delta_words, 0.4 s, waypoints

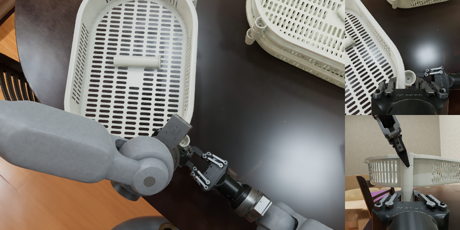R 22 1058 166, -78 -8 63, 62 6 78, 26. L 19 990 174, 23 92 31, 77 2 -64, 42. Camera 1194, 0 97 23, 100 0 0

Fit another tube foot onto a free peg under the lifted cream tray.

R left 3 tipaway 1 tipleft 1 close 26 L left 1 down 1 near 1 tipaway 0 close 42
